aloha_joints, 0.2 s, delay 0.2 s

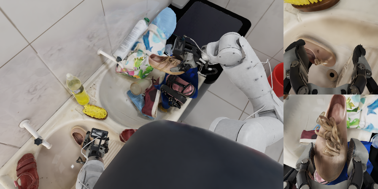R joints -127 -45 159 -119 -5 -31 71, 311 -480 186, 70 28 -66, 35 -94 -3, 67. L joints 48 -61 -20 -102 71 3 -37, 430 -38 0, 57 -57 -59, -82 -43 -38, 85. Camera 152 -14 892, 24 -34 -91, -81 -58 0
[0.837, -1.057, -0.352, -1.781, 1.239, 0.056, -0.640, 0.71, -2.225, -0.781, 2.780, -2.077, -0.083, -0.538, 1.246, 0.55]

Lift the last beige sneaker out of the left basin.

[0.921, -1.072, -0.475, -1.683, 1.052, 0.129, -0.567, 0.71, -2.256, -0.788, 2.855, -2.002, -0.124, -0.560, 1.224, 0.22]
